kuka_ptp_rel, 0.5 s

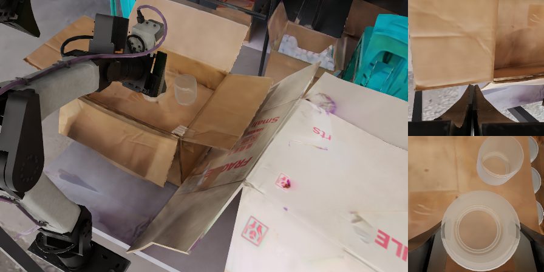R joints 12 82 56 -12 16 9, 397 -186 251, 80 -10 -59, -10 -99 4, 58. L joints -12 87 87 -53 8 -19, 355 117 326, 55 -26 -79, -2 -95 31, 0. Camera -136 -588 870, 56 27 -78, 45 -89 1

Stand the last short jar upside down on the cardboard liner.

R: PTP_REL {A1 0.05, A2 3.92, A3 -9.32, A4 12.89, A5 0.14, A6 0.31}
R: GRIP(45.9)
